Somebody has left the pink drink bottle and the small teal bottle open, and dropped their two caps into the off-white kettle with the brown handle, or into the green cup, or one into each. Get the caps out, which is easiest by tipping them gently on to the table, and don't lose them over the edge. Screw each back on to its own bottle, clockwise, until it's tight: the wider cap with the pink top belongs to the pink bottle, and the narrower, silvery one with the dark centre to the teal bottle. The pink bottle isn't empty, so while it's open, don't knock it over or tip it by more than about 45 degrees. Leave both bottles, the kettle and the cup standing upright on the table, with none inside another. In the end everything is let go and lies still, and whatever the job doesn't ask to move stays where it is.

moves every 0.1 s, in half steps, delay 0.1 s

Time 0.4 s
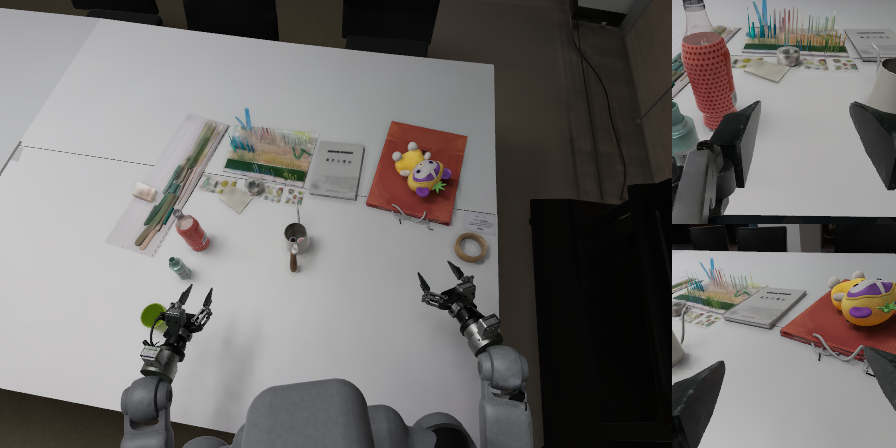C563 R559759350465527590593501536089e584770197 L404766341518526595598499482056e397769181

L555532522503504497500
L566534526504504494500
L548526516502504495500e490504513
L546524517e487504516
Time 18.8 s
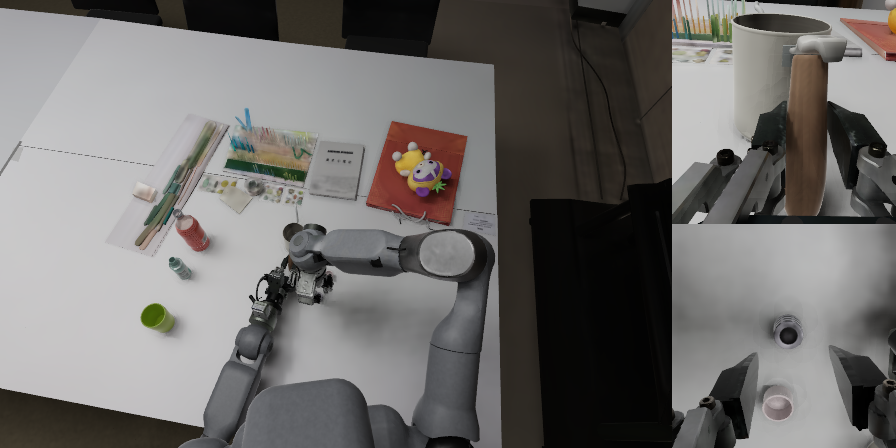C563 R479795345500600501401500517048e553672320 L461799379531515594595493470033e408791221

L501496502500500500512
L501496502
L501496502
hold
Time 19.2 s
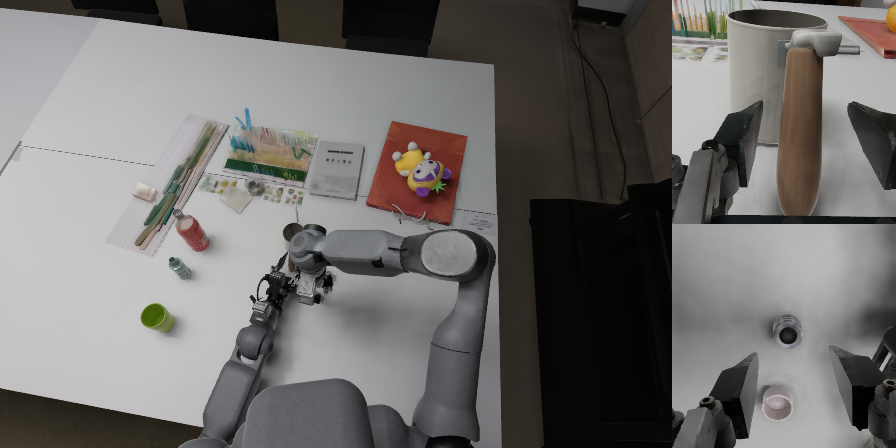C563 R479795345500600501401500517048e554672320 L462800379531515594595493470054e407790222

hold
hold
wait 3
R499524498 L491488473
R501548497 L484476446
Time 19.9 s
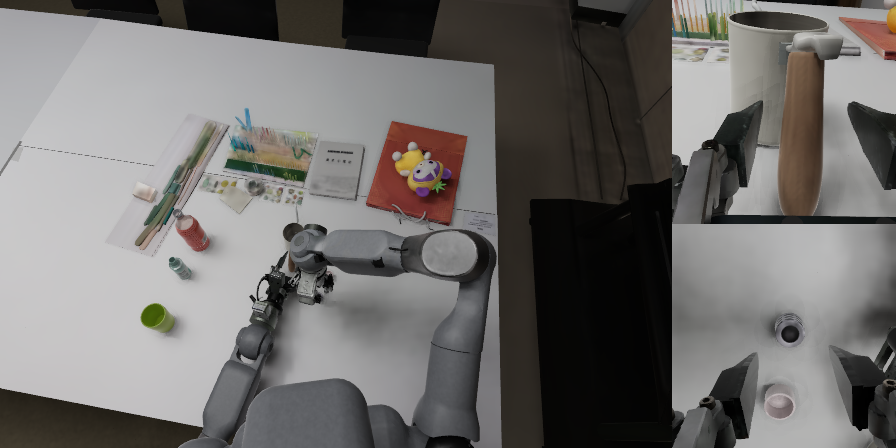C563 R480795346500600502402500517048e554673320 L461799378531515594595493470054e407790220

R502564495 L477474431
R502554495e499548518 L465468443500490500507
R500546496e504548516 L451464456501482502507
R496536495 L456466464500484500506
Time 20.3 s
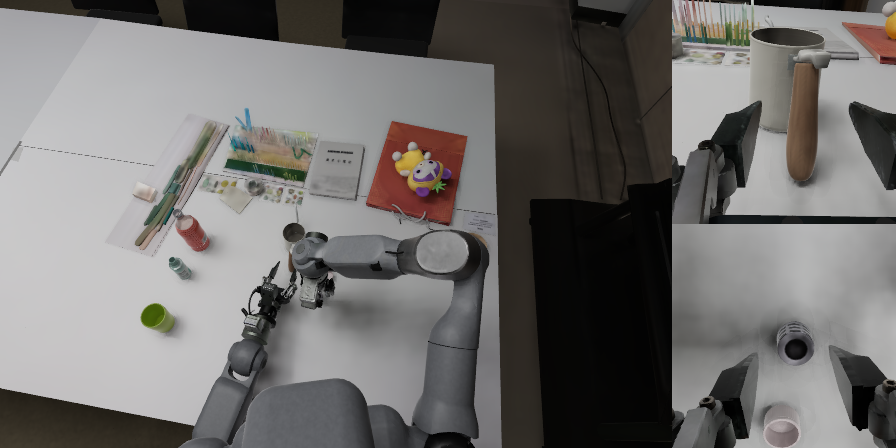C563 R480805346501600502401500517048e553679323 L456793367527515595596493474057e403787210

R495518498498500501470 L447470477500478500500
R496506500498500501470 L435470486501470502500
R496502500498500501477e508518503 L453476492500478500500
R497502499498500501492e510522504 L449480493500478500500
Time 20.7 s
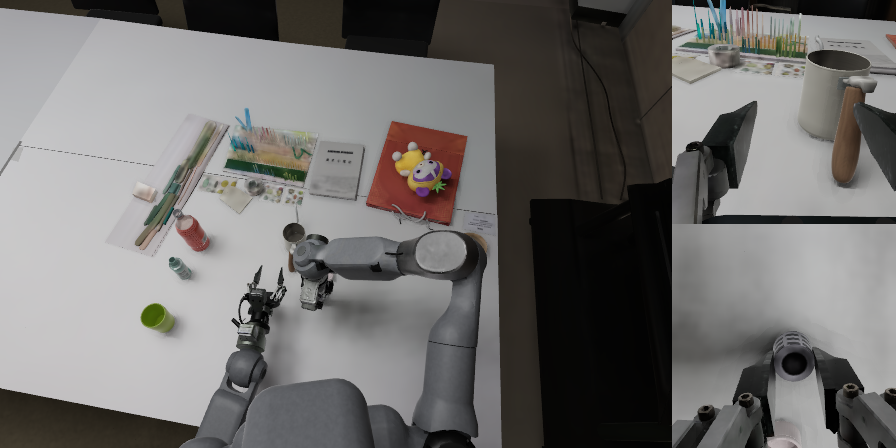C563 R480809345501600501401500517026e554683324 L445787363511514598599494490061e407786203

R496500500499500503492 L431482492500472500500
R496500500500500500492 L449486492500476500500
L447490492500476500500
Re510518502 L435492491498472501500
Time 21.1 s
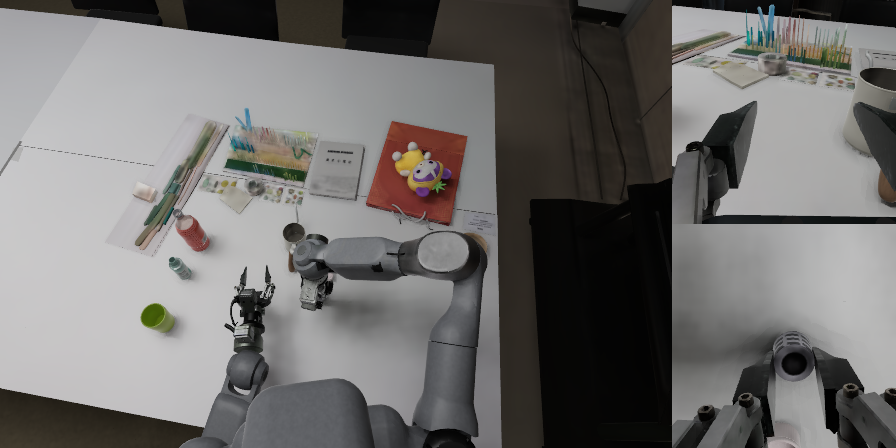C563 R480809345500600501401500517026e555685324 L433783362493514599600495507061e411787201

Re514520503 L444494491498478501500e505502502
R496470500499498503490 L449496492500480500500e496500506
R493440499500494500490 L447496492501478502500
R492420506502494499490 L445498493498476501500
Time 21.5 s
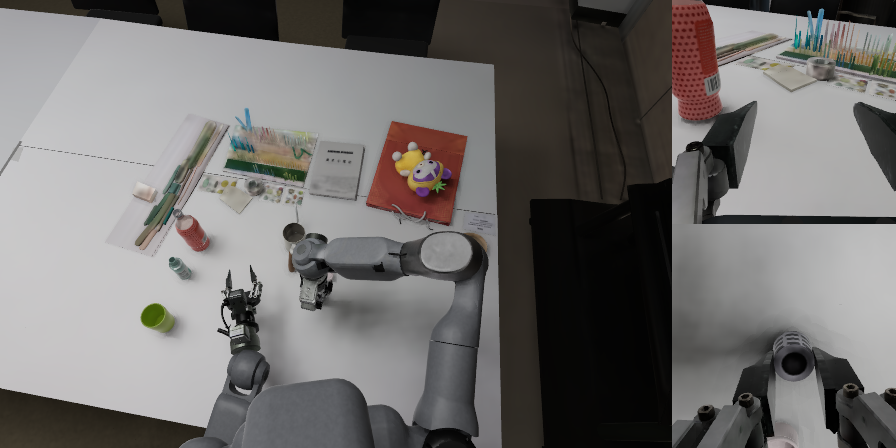C563 R480806345500600500401500516026e556686324 L421782360477514596597495524061e414787201

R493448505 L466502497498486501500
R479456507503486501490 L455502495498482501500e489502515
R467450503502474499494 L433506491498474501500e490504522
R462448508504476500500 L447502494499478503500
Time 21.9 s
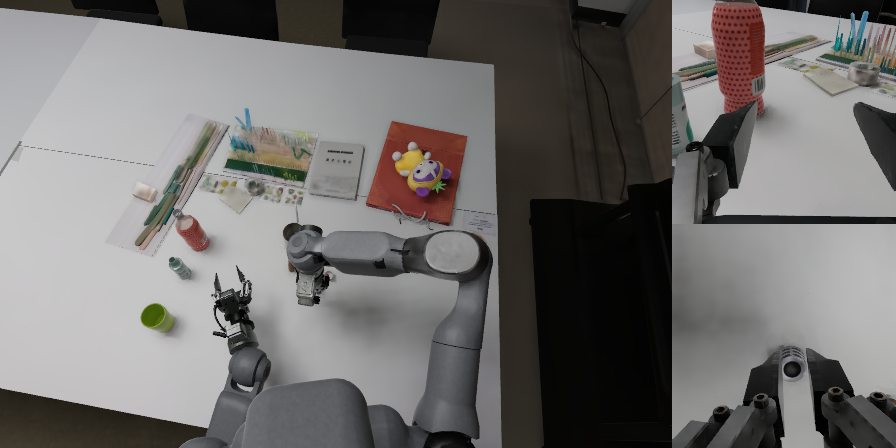C563 R477795345500600500400500508017e556681323 L411781359462515591592496539061e416789203

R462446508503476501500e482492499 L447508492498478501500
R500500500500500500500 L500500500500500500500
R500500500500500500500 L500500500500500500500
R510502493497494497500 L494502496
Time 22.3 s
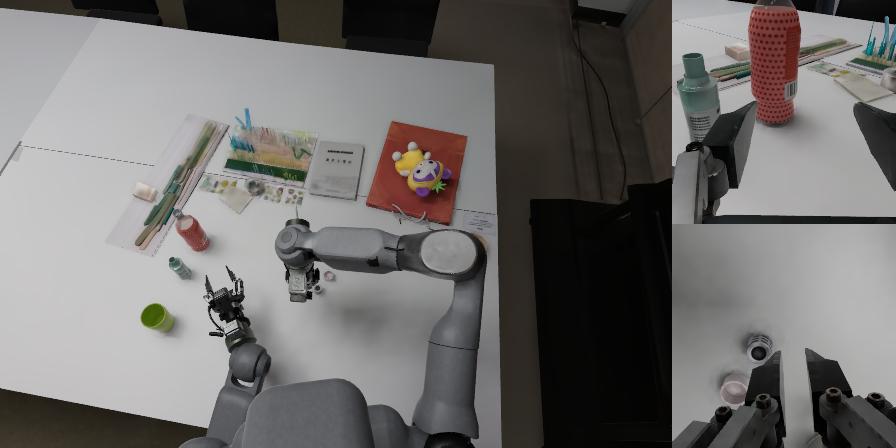C563 R472790345499600500400499499017e554679323 L405781358455515588589496546061e417790205

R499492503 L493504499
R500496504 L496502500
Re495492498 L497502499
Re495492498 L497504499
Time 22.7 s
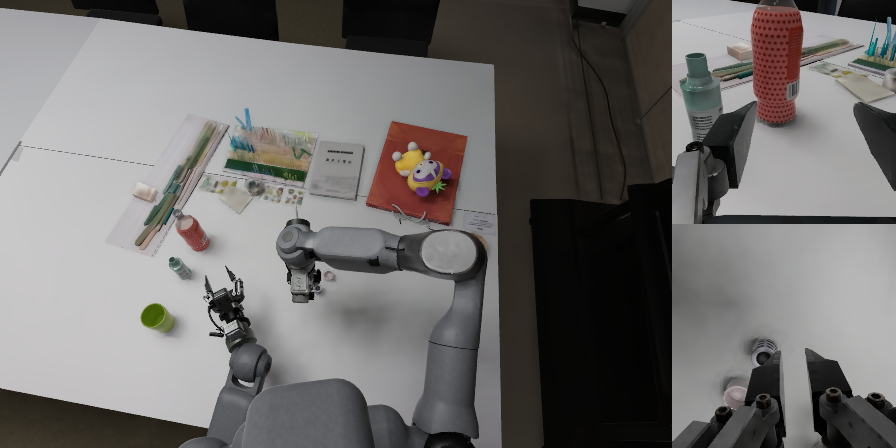C563 R472789344499600499400499497017e554679323 L404781358454515588588496547061e417790205

L497504499
L497504499
hold
hold
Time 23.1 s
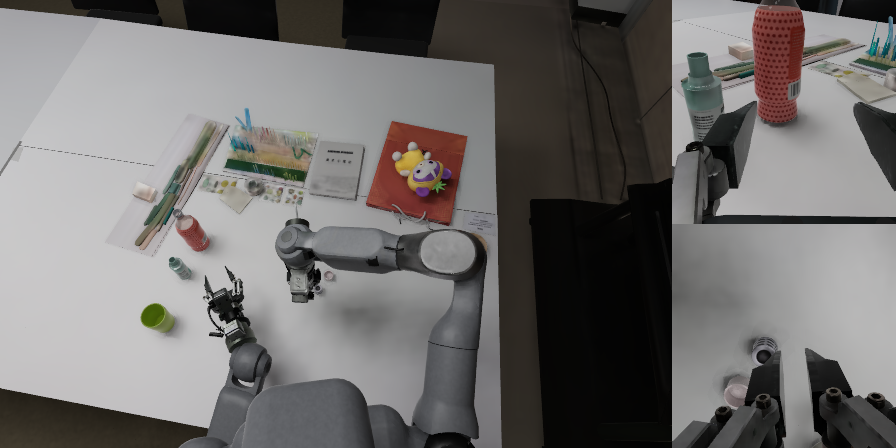C563 R472789345500600500400500497017e553678323 L404781358454515587588496547061e417790206

hold
R513510510502498499530 L470506495498488501500
R524518520502496499530 L440510491496476502500
R525518518502496499523 L446508495496478502500e492508532
R524520520502496499507 L445506498496478502500e480506539
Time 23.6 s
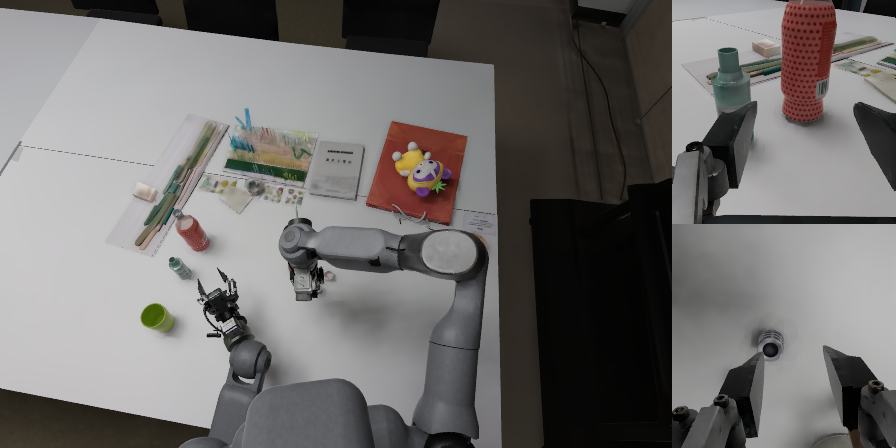C563 R475791347500600501400500494043e555679323 L397783356445516582583498556061e420791208

R524520520500494500500 L445506499496478502500
R526520519e523524503 L450506500498478501500
R514510512e519520503 L459510506500486500500e478502531
L469512513500492500500e460496528
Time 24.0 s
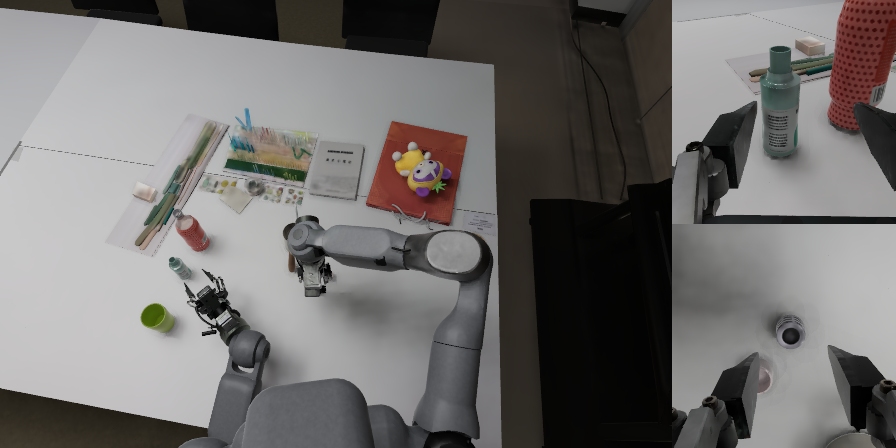C563 R479795351501600501400501491046e557681323 L386785355433518572573499568061e419792214

R497498499 L476508515
L484508513498498501500
L484506509
L484504509e474494515
